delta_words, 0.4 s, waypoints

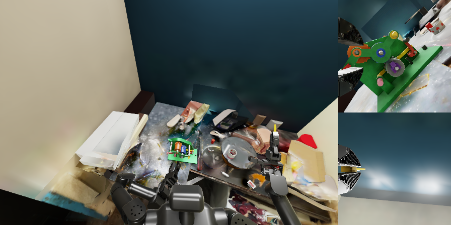R 639 669 481, 8 -70 71, -33 -69 -64, 10. L 52 1040 460, 32 21 92, -71 70 8, 40. Camera 1192, 0 71 70, 100 0 0

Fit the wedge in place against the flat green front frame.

R left 6 up 6 tipright 1 close 10 L right 0 tipaway 0 open 1
